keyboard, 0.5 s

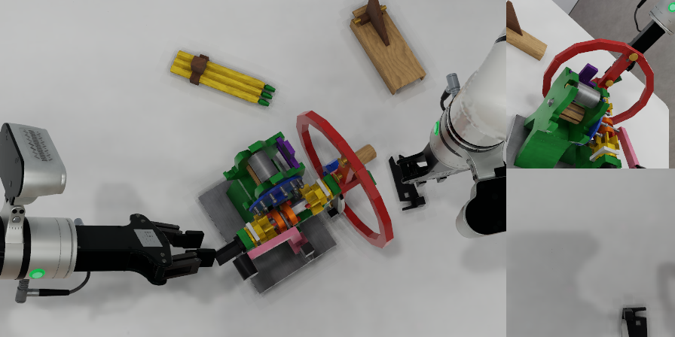R 203 846 228, 2 100 2, -98 2 -21, 17. L -59 780 132, 86 51 8, 43 -60 -67, 26. Camera 935, 0 96 27, 100 0 0

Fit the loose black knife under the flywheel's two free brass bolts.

R> d4 f31 s9 x1
